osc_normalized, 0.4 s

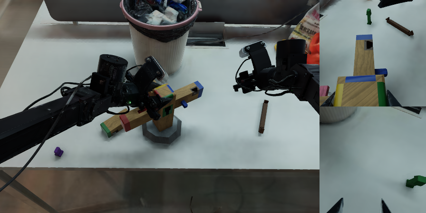R 522 -226 159, 62 32 -72, 45 -89 -2, 36. L 421 18 190, 48 -73 -48, -83 -55 0, 48. Camera -2 12 716, 58 2 -81, 6 -100 2

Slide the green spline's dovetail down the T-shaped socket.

[0.191, -0.256, -0.175, -0.008, -0.009, -0.039, 0.14, 0.000, 0.000, 0.000, 0.000, 0.000, 0.000, 0.24]
